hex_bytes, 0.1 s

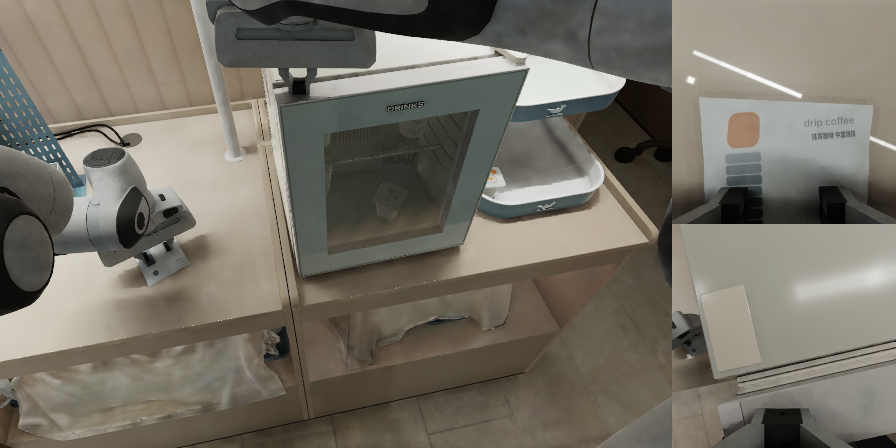R -50 363 530, -1 100 0, 100 1 0, 0. L -396 816 571, 1 100 -1, 82 0 57, 39. Camera 833, 0 78 62, 100 0 0

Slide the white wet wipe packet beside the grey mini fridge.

800800800800800800FFF7FC8038078008008007DE
